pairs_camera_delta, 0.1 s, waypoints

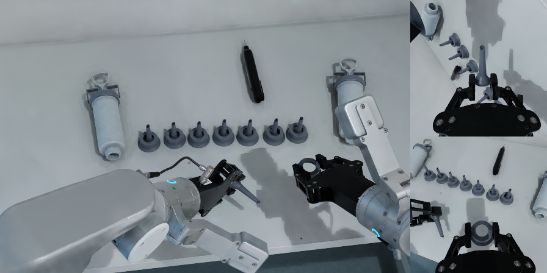R 154 45 809, -39 -29 87, 89 -37 28, 31. L 40 70 851, 51 -8 86, -51 77 38, 20. Camera 802, 0 -59 -81

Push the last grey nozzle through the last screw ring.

R: position x=-24 y=-25 z=-21 rotation rx=+0.4 ry=+0.3 rz=+0.4 grip=-11 | L: position x=+2 y=-6 z=-3 rotation rx=-7.6 ry=+13.3 rz=-28.9 grip=-20
